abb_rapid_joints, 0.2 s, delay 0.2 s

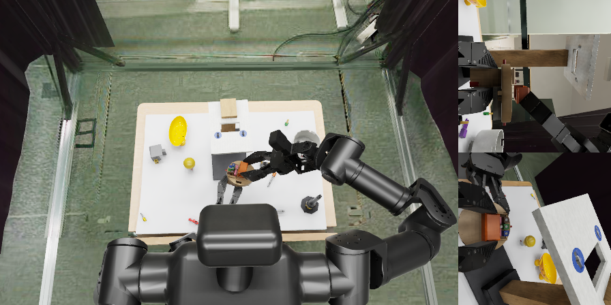R joints -31 -63 48 -125 -58 43 30, 346 -57 205, 2 75 -66, 93 -25 -26, 47. L joints 6 24 -59 -83 -3 -35 48, 329 -11 144, 96 -27 7, -27 -96 -1, 28. Camera 3 16 1334, 34 -1 -94, -2 -100 1
T_ROB_R: MoveAbsJ [-31.4,-63.4,47.5,-125.3,-57.8,43.3,30.3], vmax, fine, tool0;
T_ROB_R: g_MoveTo 47.3;
T_ROB_L: MoveAbsJ [6.3,24.3,-59.3,-83.2,-3.1,-35.1,48.3], vmax, fine, tool0;
T_ROB_L: g_MoveTo 28.0;

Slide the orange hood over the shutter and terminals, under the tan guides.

T_ROB_R: MoveAbsJ [-30.5,-63.0,48.2,-124.5,-56.8,42.0,30.6], vmax, fine, tool0;
T_ROB_R: g_MoveTo 33.9;
T_ROB_L: g_MoveTo 14.1;
